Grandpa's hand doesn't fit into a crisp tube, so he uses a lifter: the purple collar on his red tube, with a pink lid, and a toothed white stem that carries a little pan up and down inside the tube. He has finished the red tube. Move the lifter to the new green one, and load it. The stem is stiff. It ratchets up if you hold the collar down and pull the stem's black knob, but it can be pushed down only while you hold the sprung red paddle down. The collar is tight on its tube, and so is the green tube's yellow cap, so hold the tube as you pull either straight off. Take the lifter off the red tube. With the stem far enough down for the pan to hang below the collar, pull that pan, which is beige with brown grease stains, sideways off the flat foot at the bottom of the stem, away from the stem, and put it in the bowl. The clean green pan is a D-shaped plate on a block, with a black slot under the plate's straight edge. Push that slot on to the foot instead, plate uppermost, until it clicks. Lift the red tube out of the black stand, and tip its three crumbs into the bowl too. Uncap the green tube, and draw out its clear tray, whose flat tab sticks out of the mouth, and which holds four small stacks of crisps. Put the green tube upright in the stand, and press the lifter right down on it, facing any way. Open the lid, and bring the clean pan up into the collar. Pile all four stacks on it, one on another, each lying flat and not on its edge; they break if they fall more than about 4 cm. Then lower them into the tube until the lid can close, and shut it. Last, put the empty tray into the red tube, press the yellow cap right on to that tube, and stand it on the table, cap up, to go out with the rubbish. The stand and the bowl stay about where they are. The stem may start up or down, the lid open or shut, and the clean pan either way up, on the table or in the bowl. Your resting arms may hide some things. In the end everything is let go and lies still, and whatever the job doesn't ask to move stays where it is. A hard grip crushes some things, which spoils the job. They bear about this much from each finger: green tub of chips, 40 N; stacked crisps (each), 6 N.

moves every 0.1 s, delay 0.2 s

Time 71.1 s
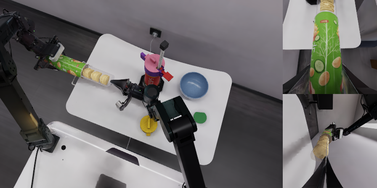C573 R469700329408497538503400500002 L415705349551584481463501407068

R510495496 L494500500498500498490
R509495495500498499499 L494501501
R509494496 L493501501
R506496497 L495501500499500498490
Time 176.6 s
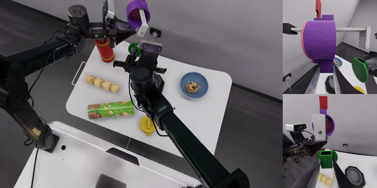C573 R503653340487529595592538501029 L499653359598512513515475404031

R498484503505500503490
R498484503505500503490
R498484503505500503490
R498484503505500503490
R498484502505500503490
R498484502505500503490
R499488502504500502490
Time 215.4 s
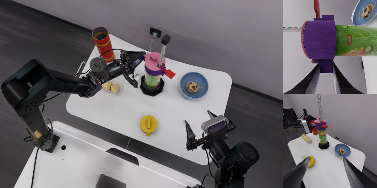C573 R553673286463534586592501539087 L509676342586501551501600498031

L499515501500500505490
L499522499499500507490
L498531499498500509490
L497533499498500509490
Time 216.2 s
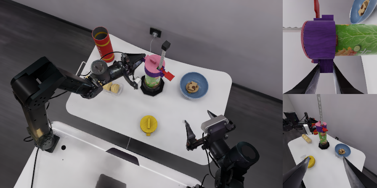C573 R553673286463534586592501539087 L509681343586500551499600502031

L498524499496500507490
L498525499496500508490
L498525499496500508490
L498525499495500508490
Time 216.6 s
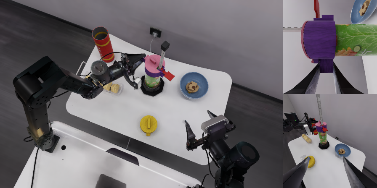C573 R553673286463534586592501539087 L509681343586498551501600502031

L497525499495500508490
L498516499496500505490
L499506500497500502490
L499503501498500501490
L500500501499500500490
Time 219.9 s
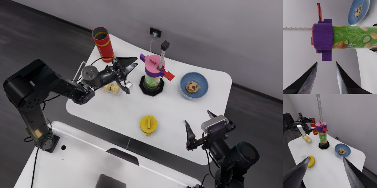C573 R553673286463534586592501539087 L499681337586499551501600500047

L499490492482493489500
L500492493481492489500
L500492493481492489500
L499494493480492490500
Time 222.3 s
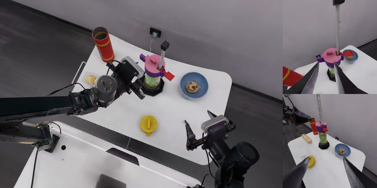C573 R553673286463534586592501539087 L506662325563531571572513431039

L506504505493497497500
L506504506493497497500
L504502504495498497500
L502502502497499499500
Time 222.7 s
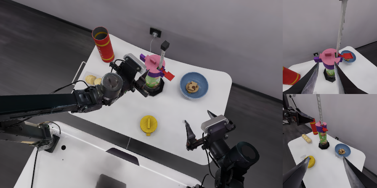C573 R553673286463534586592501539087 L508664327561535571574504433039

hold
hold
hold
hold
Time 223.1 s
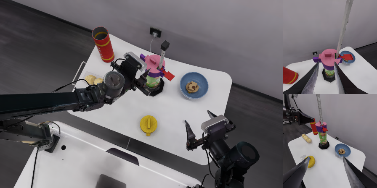C573 R553673286463534586592501539087 L509664327561536570575501434039

hold
hold
hold
L507504508499499499500
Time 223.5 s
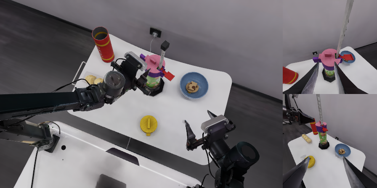C573 R553673286463534586592501539087 L509664328561537570575501434039

L515507516
L516507516
L513503514
L511501512501500497500
L511502512
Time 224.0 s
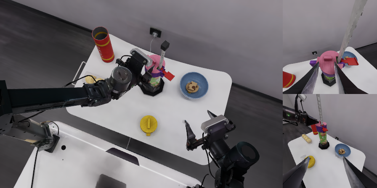C573 R553673286463534586592501539087 L514668333560538570576500435039

L507500507
L504498503
L502496500501500499495
L501497500501500499495
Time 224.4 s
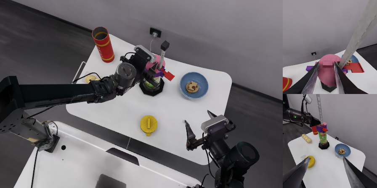C573 R553673286463534586592501539087 L517669336560537570576499435039

L501498500500500499495
L501498500500500500495
L501498500501500500495
L500499499501500500495
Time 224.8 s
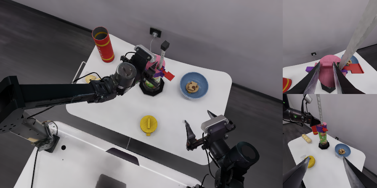C573 R553673286463534586592501539087 L517669336561537571576499435033

L500500499500500500495
L500500499500500500495
L500500499500500500495
L499500500501500500495
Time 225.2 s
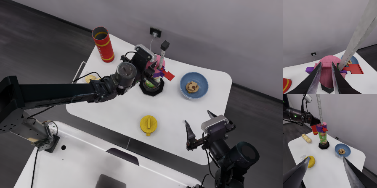C573 R553673286463534586592501539087 L517668336561537571576498435026

L499500500501500500495
L500500500501500500495
L500499500500500500508
hold
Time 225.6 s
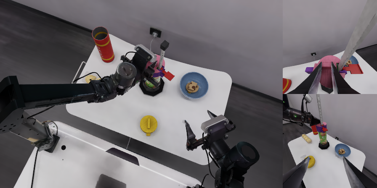C573 R553673286463534586592501539087 L517668336561537570576498435024

hold
hold
L498498501495500494500
L498495501490500488500
L498494500486501484500
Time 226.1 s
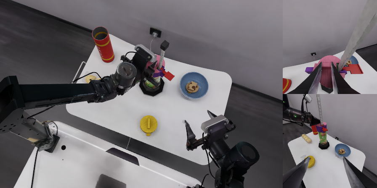C573 R553673286463534586592501539087 L517668336561537570576497435024

L498494500485501483500
L497494501485501482500
L497494501485501482500
L498494501485501482500
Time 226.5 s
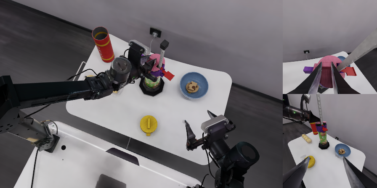C573 R553673286463534586592501539087 L516666338568536564573474437024

L498495501485501482500
L497495501485501483500
L497496501485501483500
L496496501485501483500
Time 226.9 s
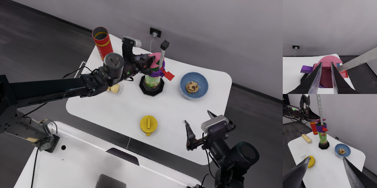C573 R553673286463534586592501539087 L514665339575532558565447445024

L496496501485501482500
L496497501485501482500
L496497501485501483500
L496497502485501483500
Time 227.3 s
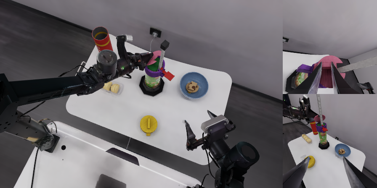C573 R553673286463534586592501539087 L512664341581525552551426457024

L496498502485501482500
L496498502485501482500
L496498502485501482500
L496499502485501483500
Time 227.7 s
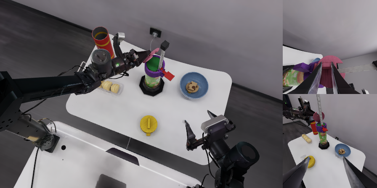C573 R553673286463534586592501539087 L510663342586517549533410473024

L496500502486501483500
L496500502486501483500
L496500502485501482500
L495501503485501482500
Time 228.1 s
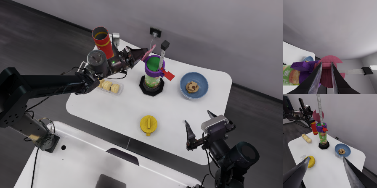C573 R553673286463534586592501539087 L508664344588507547513401490024

L495501503485501483500
L495502502486501483500
L495502501486501483500
L495502501486501482500
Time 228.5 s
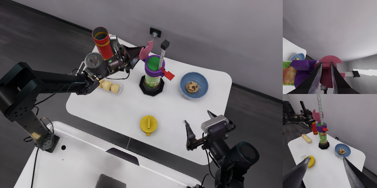C573 R553673286463534586592501539087 L506665346589497546492401509024

L495503502485501482500
L497501501490500489515
L498499499496500495515
L499499499499500498509
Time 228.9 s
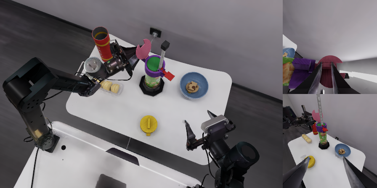C573 R553673286463534586592501539087 L505667347587487547472408526027

hold
hold
hold
hold
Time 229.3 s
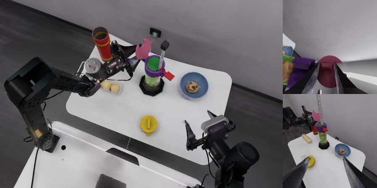C573 R553673286463534586592501539087 L505667347587486547470409529039

hold
hold
hold
hold
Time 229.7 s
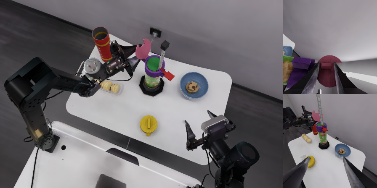C573 R553673286463534586592501539087 L505667347587486547470409528039

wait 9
L488502493
L476505486
L470504481500501502500
L469503480500502504500
L481501485501503503500
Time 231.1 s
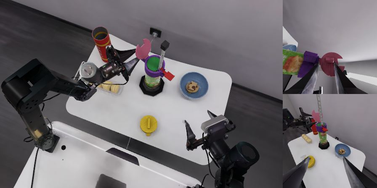C573 R553673286463534586592501539087 L499670343587488548471409530039

L488507487499505509500
L489512485497507515500
L490516483497509520500
L490521484496510522500
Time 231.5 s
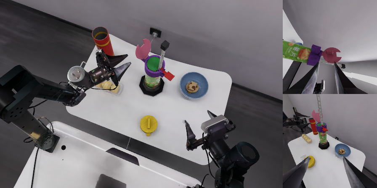C573 R553673286463534586592501539087 L491671337589495545478408532039

L492522486497510522500
L493521487498510522500
L493519488499511521500
L493519489500511521500
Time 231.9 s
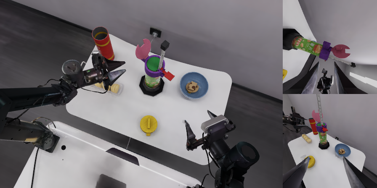C573 R553673286463534586592501539087 L488675333592518535505407535039

L494518489501511521500
L494517490501512520500
L494516491502512520500
L493516491502512520500
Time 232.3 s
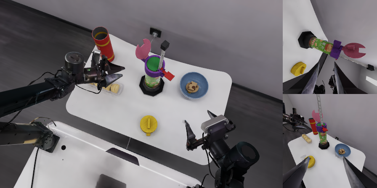C573 R553673286463534586592501539087 L486681330588541524533411532039

L493517492502512520500
L493518494502512520500
L493518494502512520500
L492517495502512520500
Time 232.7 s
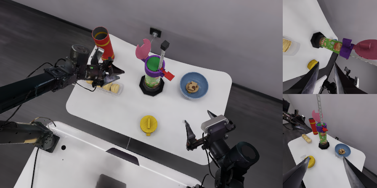C573 R553673286463534586592501539087 L484685329578560515557421523039

L492516495501512519500
L492516495501513519500
L492516496501513519500
L491516496500513519500
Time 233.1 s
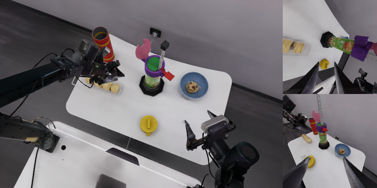C573 R553673286463534586592501539087 L483690328564577506576436511039

L491516497499513519500
L490516497499513520500
L490516497498513520500
L489515497497513519500
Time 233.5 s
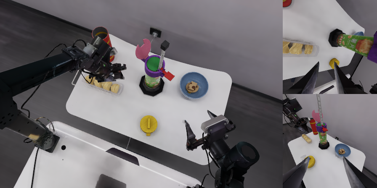C573 R553673286463534586592501539087 L482696329545589499589455497039

L488516498496513519500
L488516498495513519500
L488515498494513518500
L488512498494511516500
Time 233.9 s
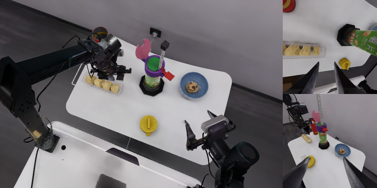C573 R553673286463534586592501539087 L480702330523597492596476483039

L489510498494509513500
L491505496496505508500
L492503496496504507500
L493503497496504507500
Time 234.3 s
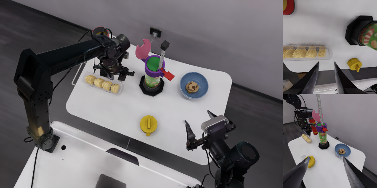C573 R553673286463534586592501539087 L479707331505599485596491472039

L492505497495505509500
L491505497495505509500
L491505497495506509500
L493502496496504506500
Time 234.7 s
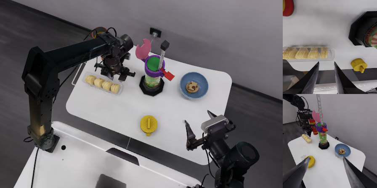C573 R553673286463534586592501539087 L478710332498598483595497468039

L494499495497502504500
L495497495497501503500
L495498495497500502500
L494498495498500502500
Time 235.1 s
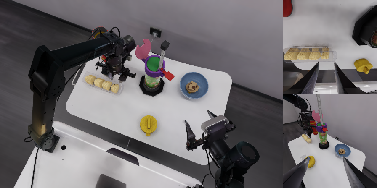C573 R553673286463534586592501539087 L478711332492598481593500464039

L494498495498500502500
L495497496
L496497497
L496497497
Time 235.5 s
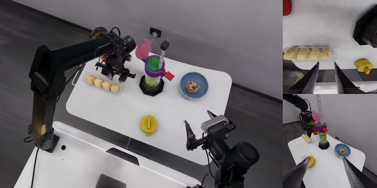C573 R553673286463534586592501539087 L477712332492598480593501464039

L496497497
L496497497
L496497497
L496497497
L497498498
L498498499
L499498499
L499498499
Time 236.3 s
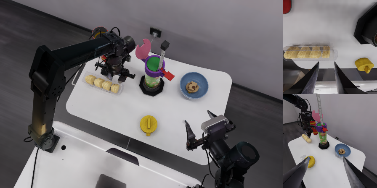C573 R553673286463534586592501539087 L476711331491597479593501464039

L499498499
L499498499
L499498499
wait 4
L499511498
L498522497500501500500
L498524497
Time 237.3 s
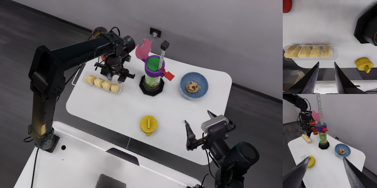C573 R553673286463534586592501539087 L476711331490597479593501464039

L500521498
L500518498
L501517498
L500517498
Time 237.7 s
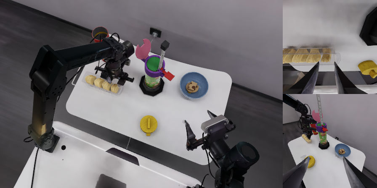C573 R553673286463534586592501539087 L475718329491597479593501464039

L500518497
L500513498
L500508499
L501504500500500500495
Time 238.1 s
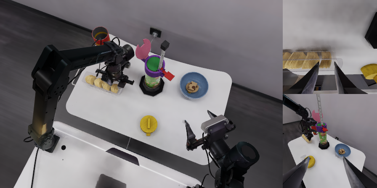C573 R553673286463534586592501539087 L475723329490597479593501464039

L501504499499500500495
L500504499499500501495
L500504499499500501495
L500503498499500501495
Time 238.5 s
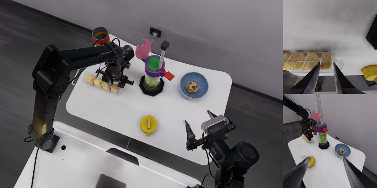C573 R553673286463534586592501539087 L475723329491597480593501464034

L500503498499500500495
L500503499499500500495
L499503499
L499503499
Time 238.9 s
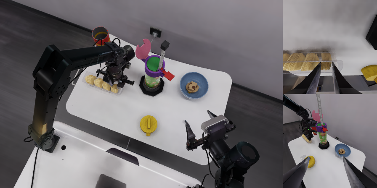C573 R553673286463534586592501539087 L475723329490597479593501463027

L500503499
L500504499
L499490499
L499477498
L497466498500499499500
L495462497500497497500
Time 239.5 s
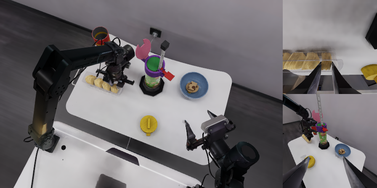C573 R553673286463534586592501539087 L475721329490597479593502463026

L488463493500492493500
L485465490501487488500
L491465490502484486500
L502465492503484485500
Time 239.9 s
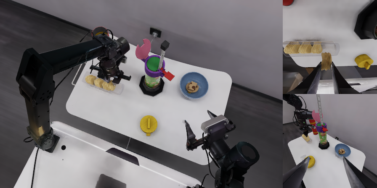C573 R553673286463534586592501539087 L472706327497598481595497468026

L513464492503485484500
L518463492502485484500
L525463493503484484500
L530463492503484484500
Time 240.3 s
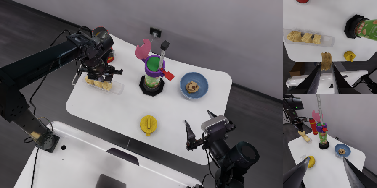C573 R553673286463534586592501539087 L471692324518598487597480487026

L535464495503484484500
L537465498503484484500
L539466500503484484500
L539466502504484484500
